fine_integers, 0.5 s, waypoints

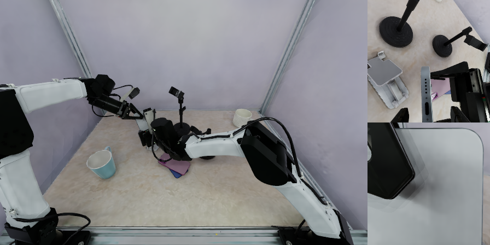R 386 167 150, 76 61 -25, 63 -78 0, 71. L 407 203 204, 11 -80 -59, -65 -51 57, 44. Camera -84 1 575, 77 0 -64, 0 -100 0
38567,16741,14951,-20783,-7258,-16121,7132,40696,20334,20431,21300,-7195,5106,4353

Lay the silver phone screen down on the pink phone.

36410,12044,13071,-22366,-7279,-14550,3055,39725,23468,19864,22756,-6647,5095,5170
